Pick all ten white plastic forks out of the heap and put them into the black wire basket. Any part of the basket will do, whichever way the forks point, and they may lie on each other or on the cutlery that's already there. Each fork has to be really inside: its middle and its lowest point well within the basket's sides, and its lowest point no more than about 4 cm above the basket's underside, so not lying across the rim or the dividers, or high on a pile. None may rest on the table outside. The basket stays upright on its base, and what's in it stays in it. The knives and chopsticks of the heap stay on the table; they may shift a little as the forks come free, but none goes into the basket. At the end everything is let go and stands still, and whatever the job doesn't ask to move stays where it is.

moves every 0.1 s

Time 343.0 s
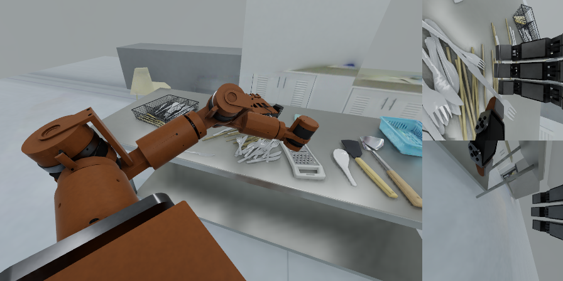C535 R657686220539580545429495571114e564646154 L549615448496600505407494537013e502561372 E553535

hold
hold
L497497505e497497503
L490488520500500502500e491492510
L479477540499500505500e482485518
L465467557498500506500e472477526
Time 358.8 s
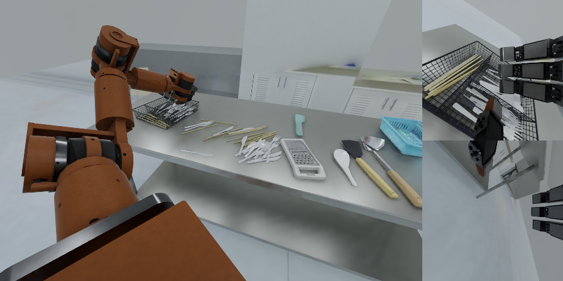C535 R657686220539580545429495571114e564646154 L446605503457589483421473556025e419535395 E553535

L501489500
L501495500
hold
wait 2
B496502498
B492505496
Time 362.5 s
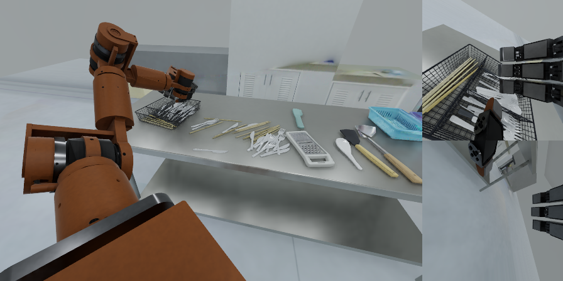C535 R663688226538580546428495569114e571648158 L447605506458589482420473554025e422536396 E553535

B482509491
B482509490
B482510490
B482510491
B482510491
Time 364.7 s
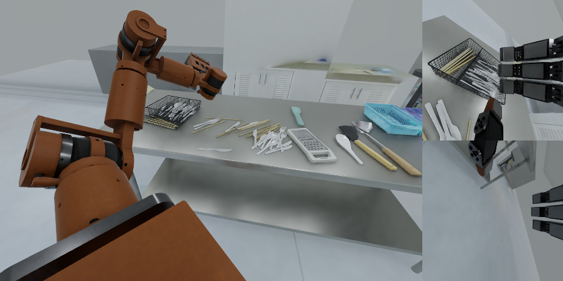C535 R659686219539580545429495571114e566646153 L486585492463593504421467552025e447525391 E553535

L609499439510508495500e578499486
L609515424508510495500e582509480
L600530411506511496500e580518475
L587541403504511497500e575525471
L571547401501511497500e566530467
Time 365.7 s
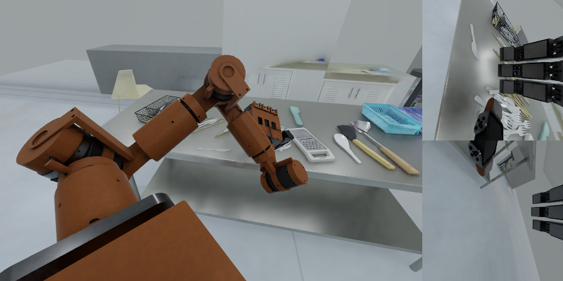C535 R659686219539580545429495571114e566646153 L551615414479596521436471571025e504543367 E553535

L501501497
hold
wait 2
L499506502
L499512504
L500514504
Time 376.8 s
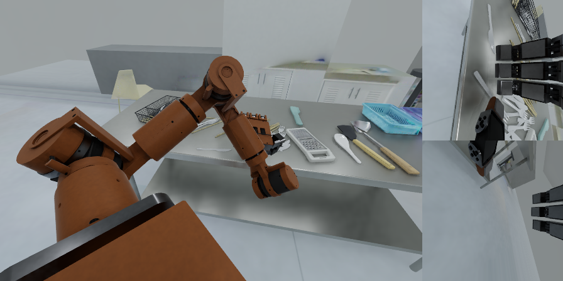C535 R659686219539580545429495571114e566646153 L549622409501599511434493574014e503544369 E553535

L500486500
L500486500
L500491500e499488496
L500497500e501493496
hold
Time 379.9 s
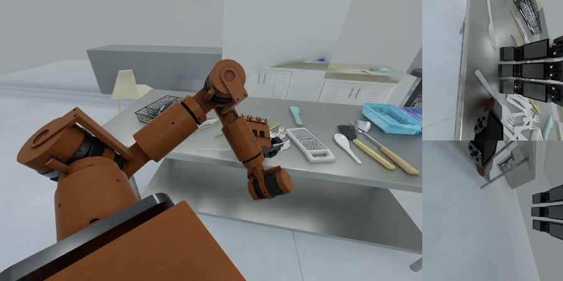C535 R659686219539580545429495571114e566646153 L549626410500600510437492578025e504545369 E553535

hold
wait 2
L500502500499501500500
L500505500
L500505501
L500504501
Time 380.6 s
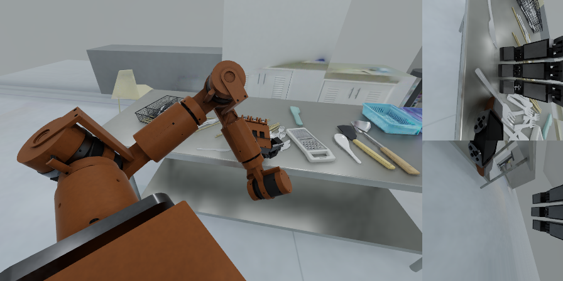C535 R659686219539580545429495571114e566646153 L550627410502600510438494578024e504546369 E553535

L499504500500500500495
L499503499500500500495
L499502500500500501496
L499502500500500501495
L499502500
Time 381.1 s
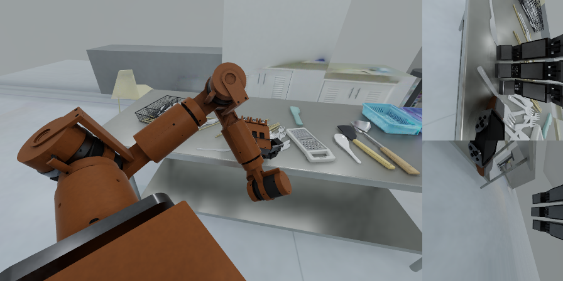C535 R659686219539580545429495571114e566646153 L551628410503599510438494579014e504547369 E553535

L499500500
L499499500
L498498500
L499495500
L499492501
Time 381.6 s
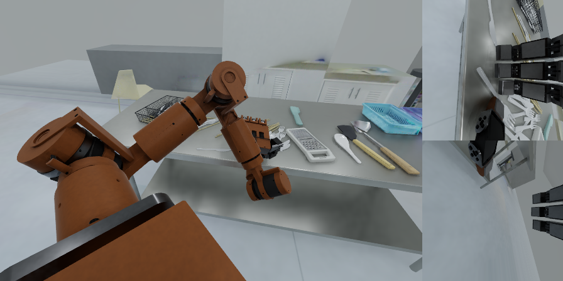C535 R659686219539580545429495571114e566646153 L549627410501600510438493578014e504546369 E553535

L499489500
L500486500
L500486500
L500486500
L500486500
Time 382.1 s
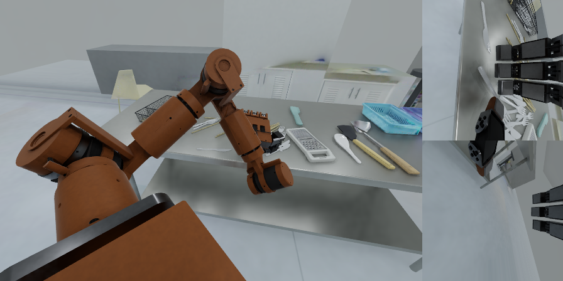C535 R659686219539580545429495571114e566646153 L549621410501600510438493578014e502540369 E553535

L500486500
L500492500
L500498500
hold
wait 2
L500506500500502500511
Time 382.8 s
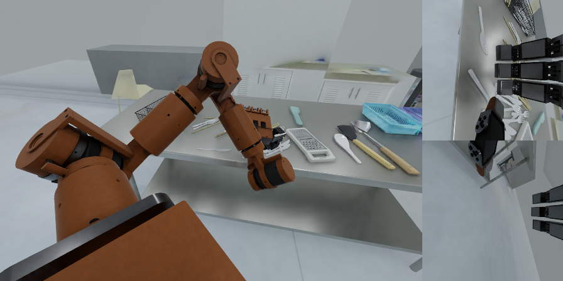C535 R659686219539580545429495571114e566646153 L549617410501600510439493579019e501537369 E553535

L500512499500505500511
L500514499500506499500
L499514499501506499500
L499514499501506500500
L500514499500506500500
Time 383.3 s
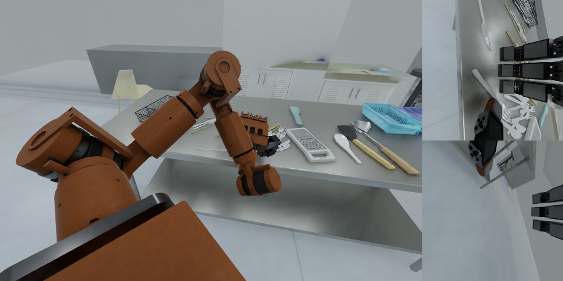C535 R659686219539580545429495571114e566646153 L549624409503599510447493585024e501541371 E553535

L500513500500503500500
L499513500
L500509500
L500506500
L499504500500500501495
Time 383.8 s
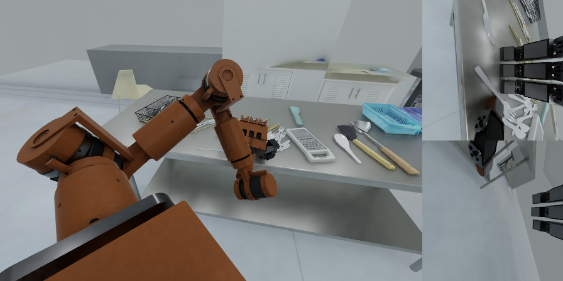C535 R659686219539580545429495571114e566646153 L550628409506599510449494586021e502545371 E553535

L498503500500500501495
L498504500500500502496
L499502500500500501495
L498502500
L499501500
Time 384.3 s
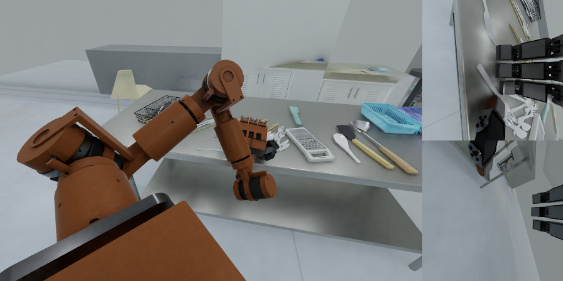C535 R659686219539580545429495571114e566646153 L550628409505599510449494586014e502545371 E553535

L499499500
L499498500
L499495500
L499492500
L500489500
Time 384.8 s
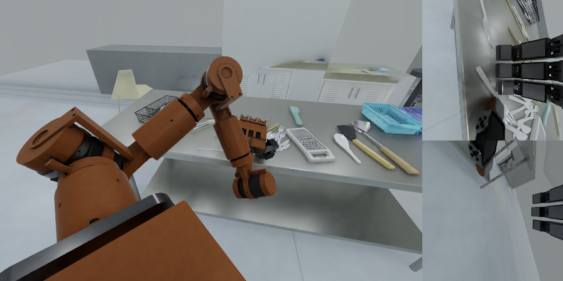C535 R659686219539580545429495571114e566646153 L549627409503599510449493586014e501543371 E553535

L500487500
L500486501
L500486501
L500486500
L500486500
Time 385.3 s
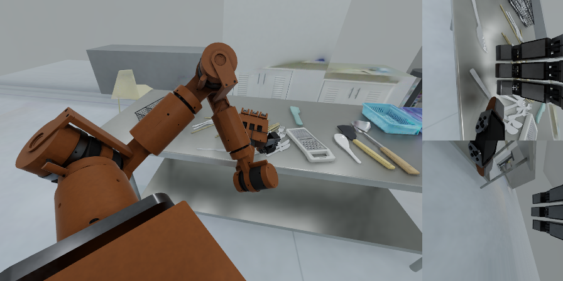C535 R659686219539580545429495571114e566646153 L549620410503599510449493586014e499537371 E553535

L501488500e499487495
L501494500e501492495
hold
hold
hold
L501505501500501500511
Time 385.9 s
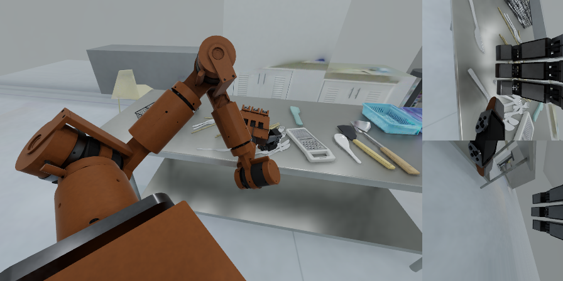C535 R659686219539580545429495571114e566646153 L549617409503599510449493586014e499534370 E553535

L502509501500502501511
L502510501499502501500
L503509501499502500500
L503509501500502501500
L502508501500502501500
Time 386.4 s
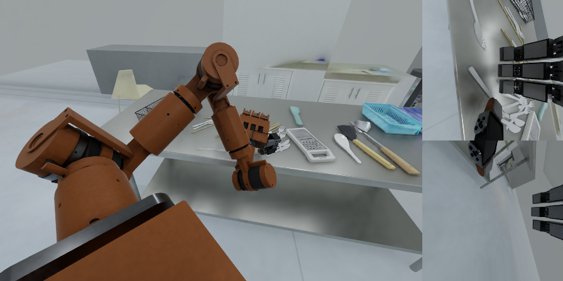C535 R659686219539580545429495571114e566646153 L550622410502600509453493588024e499537370 E553535

L501507501
L501506500500502500500
L502505500
L502505501
L501505501499501501500
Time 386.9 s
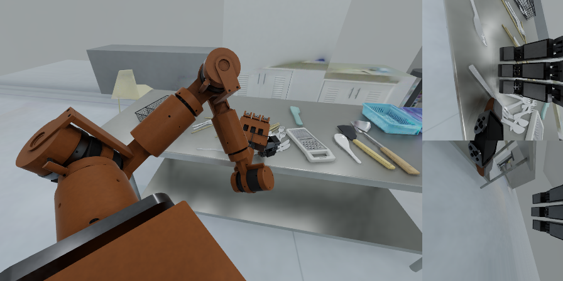C535 R659686219539580545429495571114e566646153 L551625410502600509455493589024e500539371 E553535

L501503500
L500503500
L500503500
L500503500e504501495
L500503500e504501495
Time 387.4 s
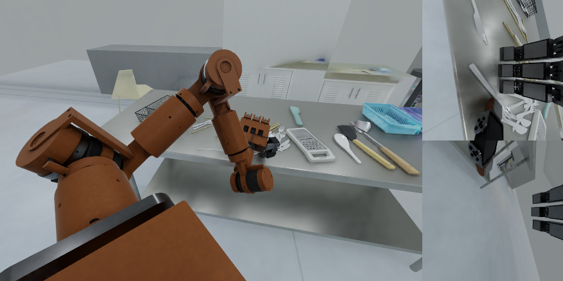C535 R659686219539580545429495571114e566646153 L551626410502600508456493589024e500539370 E553535

L500503500
L500503500
L500502500
L500502500
L500503500
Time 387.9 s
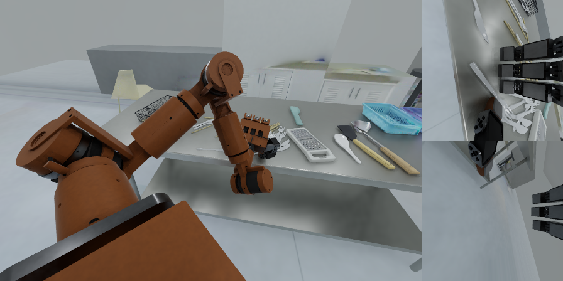C535 R659686219539580545429495571114e566646153 L552627410503600508456494589024e501540370 E553535

L500502500
L499503500
L499503500
L499503501
L499503501
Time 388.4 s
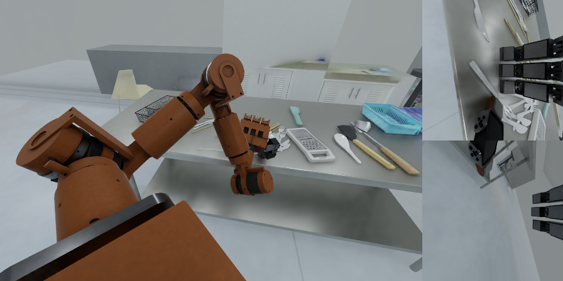C535 R659686219539580545429495571114e566646153 L552627410504600509456494589024e501541370 E553535

L499502500500500501495
L499503500500500501495
L499503500500500501496
L499502500500500501494
L498502500
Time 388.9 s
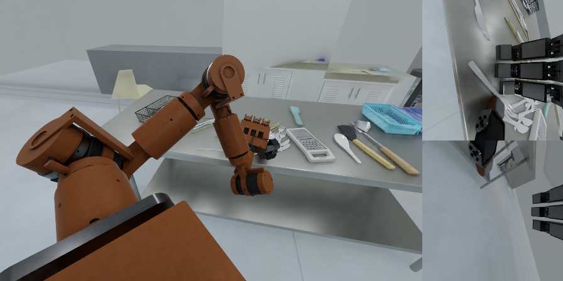C535 R659686219539580545429495571114e566646153 L553628410504600508456494590013e502541370 E553535

L499501500
L499501501
L498502501
L498502500
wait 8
L499500500
L499499500
L498499500
L499498500
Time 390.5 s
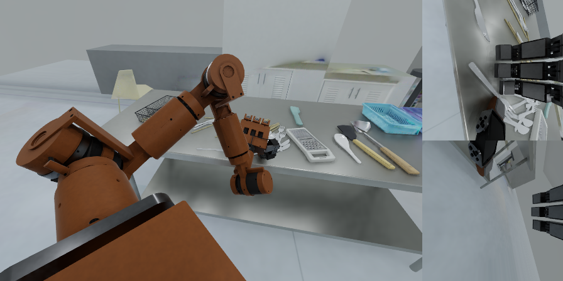C535 R659686219539580545429495571114e566646153 L552628410503600508456494590013e501541370 E553535

L500496501
L500495501
L500494500
L500493500
L500489500
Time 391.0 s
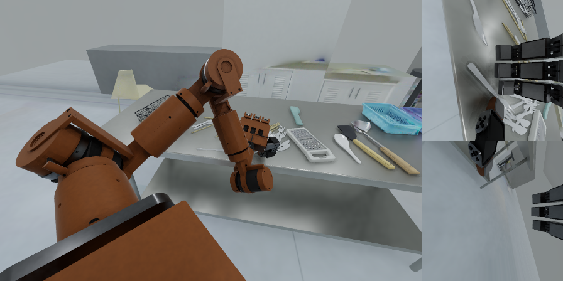C535 R659686219539580545429495571114e566646153 L551625410501600508456493589013e500538370 E553535

L500487500
L500486500
L500486500
L500486500
L500488500
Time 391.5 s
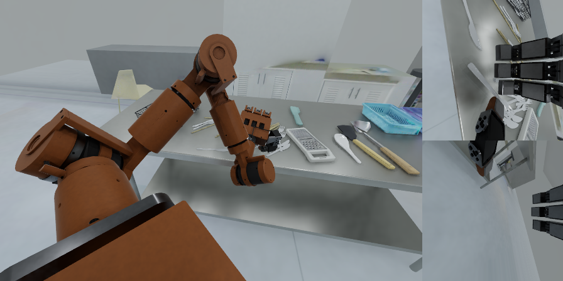C535 R659686219539580545429495571114e566646153 L551618410501600508456493589013e498532369 E553535

L500494500
hold
hold
hold
L500500505500498500500e499501502
L497499519500495501500e493501507
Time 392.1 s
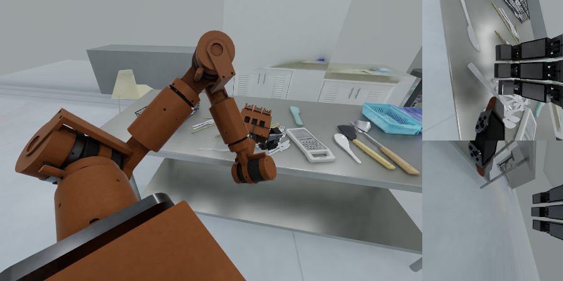C535 R659686219539580545429495571114e566646153 L551617411501600509455493589013e497530369 E553535

L491497538499491502500e485499515
L484495556498487504500e476499521
L476492571497485505500e469500526
L466489583497483505500e464502528
L452487591497482506500e460504528
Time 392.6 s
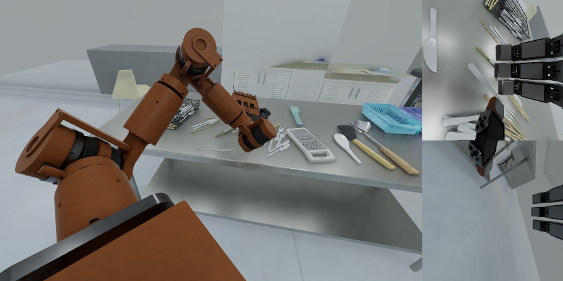C535 R659686219539580545429495571114e566646153 L538613447489599503433491574013e482531382 E553535

L436485594496481507500e455506528
L422485594496482508500e453509526
L410485590497483508500e453511522
L399487580496484509500e453513519
L396489567496485509500e456514515
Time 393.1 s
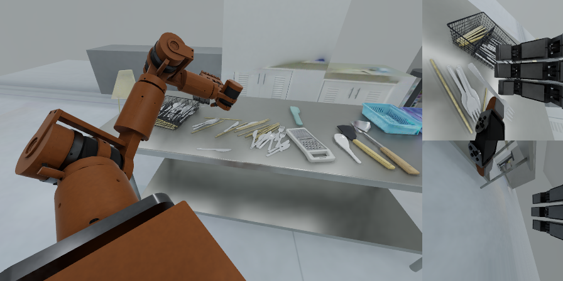C535 R659686219539580545429495571114e566646153 L492606495472596490416481550013e458536394 E553535

L401491553497487508500e462514511
L413493539497489508500e469512508
L434495525497492506500e477510505
L460499513498496503500e486506503
L485501505e495502501
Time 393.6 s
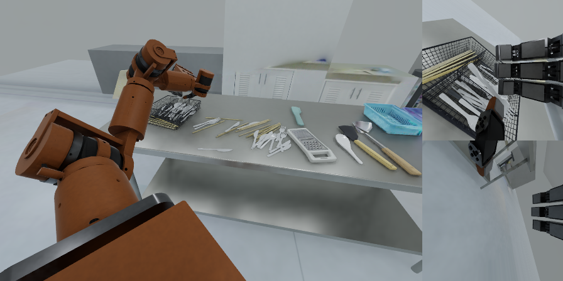C535 R659686219539580545429495571114e566646153 L457602510463591481412472538013e445541398 E553535

L497500501
hold
hold
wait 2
L501506500
L501512500501499500500
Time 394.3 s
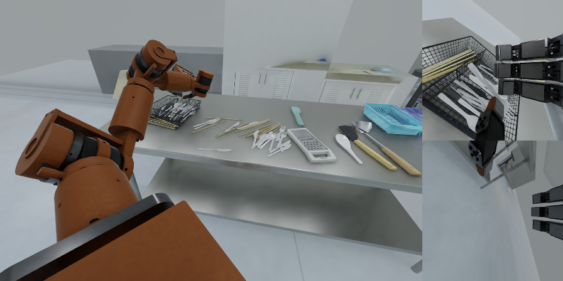C535 R659686219539580545429495571114e566646153 L457604511464591482412472538013e445541398 E553535

L500514500
L501514499
L501513500500499501500
L500511500
L500510499
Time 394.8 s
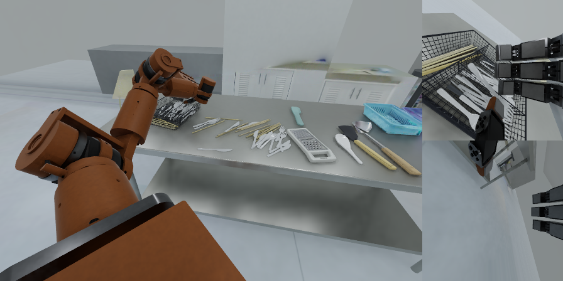C535 R659686219539580545429495571114e566646153 L458610511463591482411472537013e448546399 E553535

L501509500
L500505500500499500514
L500502500500499500514
hold
hold
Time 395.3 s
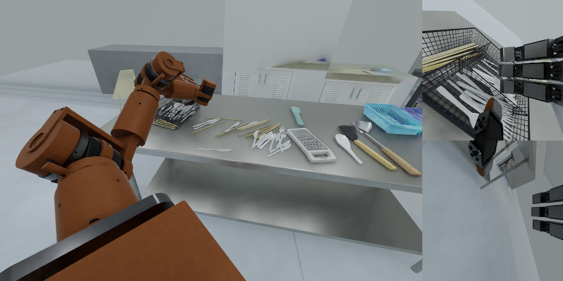C535 R659686219539580545429495571114e566646153 L458612511463591481411472536026e449547399 E553535

hold
hold
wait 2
L500494500
L500488500
L500486500
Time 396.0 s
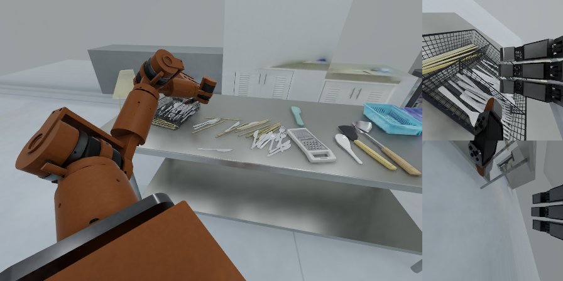C535 R659686219539580545429495571114e566646153 L458609511464591481411472536026e449546399 E553535

L500486500
L500486500
L500489500
L500495500
hold
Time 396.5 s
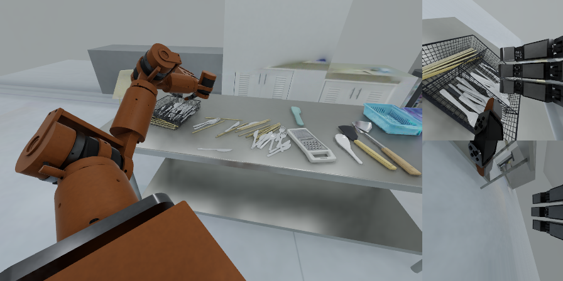C535 R659686219539580545429495571114e566646153 L458604511464591482411472536026e448543398 E553535

hold
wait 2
L509499498500501500500e503498499
L533495490503503499500e515497498
L563492479506504498500e531495494
L590492465507506498500e546496490
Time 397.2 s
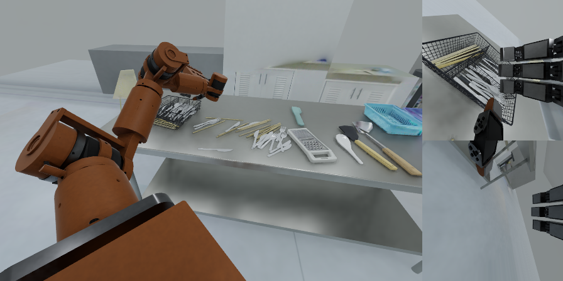C535 R659686219539580545429495571114e566646153 L477601504465593488412471538026e457541396 E553535

L607497448508509498500e556498484
L614503431509511497500e562501478
L615511415508513497500e566505471
L607518403508513497500e565510465
L591522397507513497500e560515462
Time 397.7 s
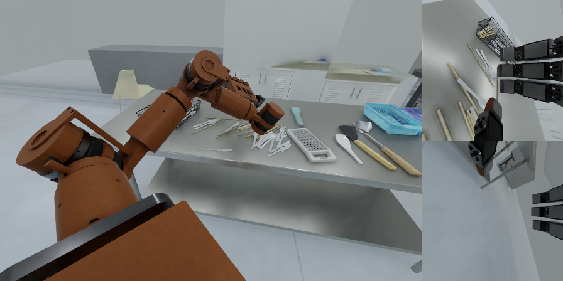C535 R659686219539580545429495571114e566646153 L535606461471595510420470552026e488544382 E553535

L572524400505513497500e551515462
L553522411504512497500e540514464
L535518430503509498500e529512471
L519511457501505499500e517508482
L507504483e506503494
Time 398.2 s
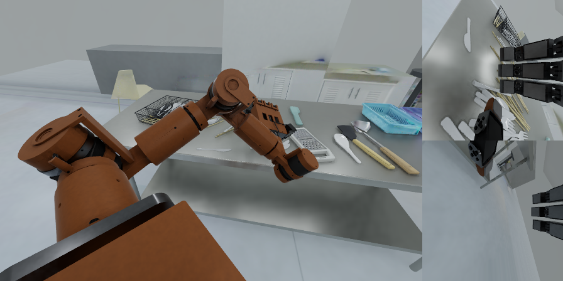C535 R659686219539580545429495571114e566646153 L555616425477596518428471563026e505550368 E553535

L501501497
hold
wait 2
L501506500
L501512501
L501514501
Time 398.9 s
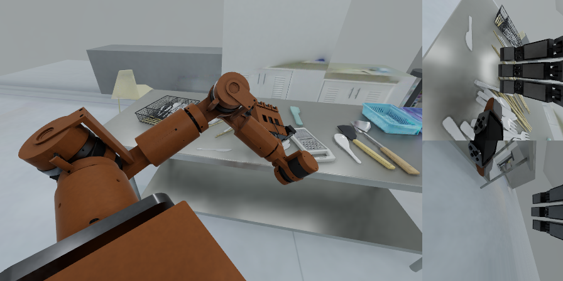C535 R659686219539580545429495571114e566646153 L555618425478596518427471562026e506552367 E553535

L501515501
L501510501
L501510500
L500513500
L500511500e499514503
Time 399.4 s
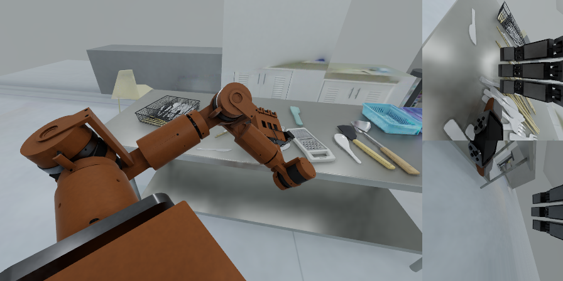C535 R659686219539580545429495571114e566646153 L556624425478596518427471562026e507558367 E553535

L500507500e498512503
L500505500
L496504495
L492502490500501501500
L491501489500502501500
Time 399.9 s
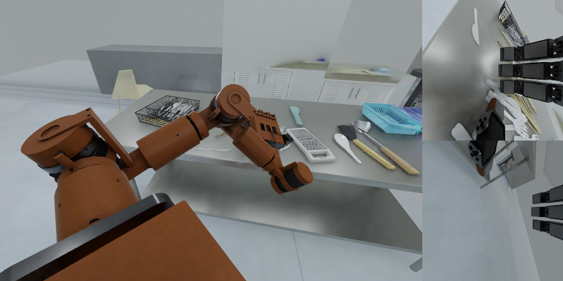C535 R659686219539580545429495571114e566646153 L554626423478596520428471563026e506559368 E553535

L492500489500502500500
L491500489500502500500
L491501489
L494501492500501500500
L494500492500502500500
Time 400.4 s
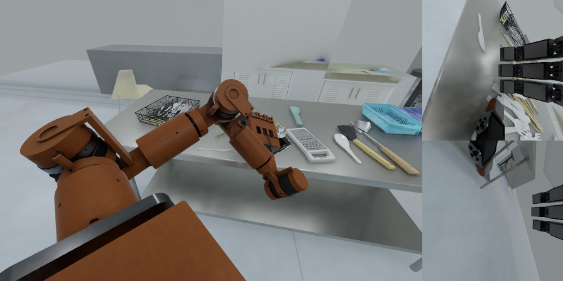C535 R659686219539580545429495571114e566646153 L550626418479596521430471565026e506557369 E553535

L491500490
L491501489500502501500
L491501489
L491500489500502500500
L491500489
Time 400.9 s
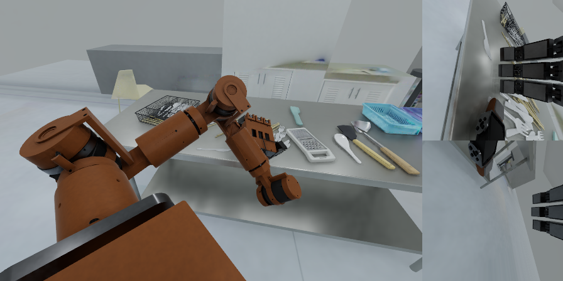C535 R659686219539580545429495571114e566646153 L546626413480596521432470568026e505556369 E553535

L494501492
L494501492500502500500
L492500490
L491500489499502501500
L491501489
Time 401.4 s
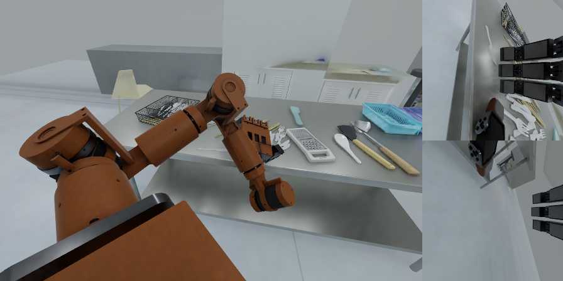C535 R659686219539580545429495571114e566646153 L541626407480596522435471570026e505555369 E553535

L491500489500502500500e504495494
L492500489e505495492
L494500492
L497501497
hold
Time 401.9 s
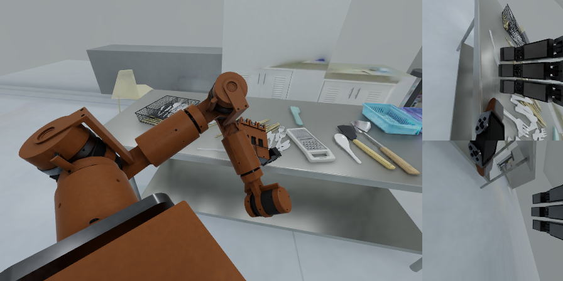C535 R659686219539580545429495571114e566646153 L538626403481596522436471571026e506553368 E553535

L500494500
L500488500
L500491500
L506496501499500498500e503490494
L511499503497499496500e503491494
